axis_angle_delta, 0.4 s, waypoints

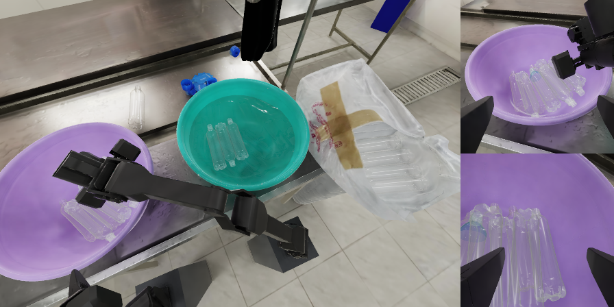R 388 239 216, 69 39 -61, 61 -76 20, 70. L 90 260 374, 85 28 -44, 31 -95 -1, 86. Camera 49 -19 716, 44 -17 -88, -36 -93 0

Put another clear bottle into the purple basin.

right position: -0.2 -2.1 4.2; rotation: 0.79 -0.04 0.61 13.4; gripper: 7.0
left position: 0.0 0.0 0.0; rotation: 0.89 0.05 -0.45 0.1
